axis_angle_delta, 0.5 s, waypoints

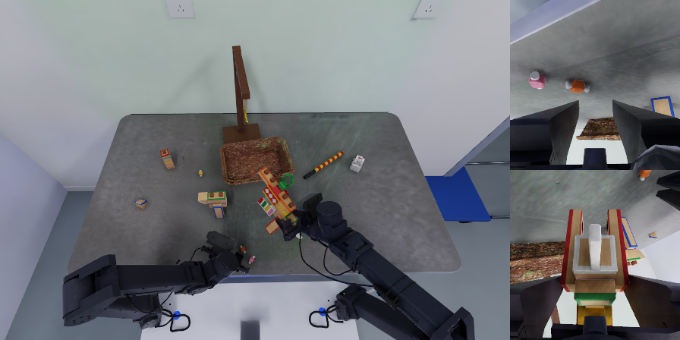R 254 -117 168, 56 64 -52, -59 75 29, 63. L 194 50 41, 65 -35 -67, 47 88 0, 34. Camera -92 -8 955, 56 -2 -83, -3 -100 1

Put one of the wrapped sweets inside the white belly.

right position: 0.0 0.0 0.0; rotation: -0.82 -0.44 0.37 0.1; gripper: 2.2
left position: -4.0 -3.4 -0.6; rotation: -0.02 -0.06 -1.00 10.0; gripper: 3.3
